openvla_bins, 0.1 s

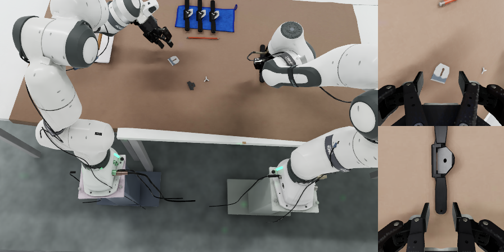R 339 -247 1238, 2 19 98, 99 11 -4, 38. L -103 -371 1284, 54 49 68, 73 12 -67, 60. Camera 1114, 1 -37 -93

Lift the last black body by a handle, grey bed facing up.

128 129 134 128 128 128 110 128 128 128 128 128 128 174
